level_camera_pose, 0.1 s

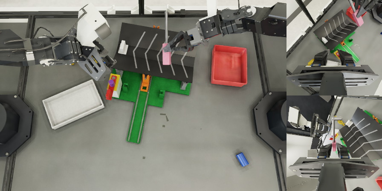R 69 575 317, -88 47 -11, 37 80 48, 16. L -101 600 303, 50 80 34, 60 -4 -80, 39. Camera 780, 0 95 30, 100 0 0
R517644329412547489537580548016 L475650326550580534560496420039

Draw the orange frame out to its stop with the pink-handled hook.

R517643329411545489535581548000 L483646322551574545571494430040
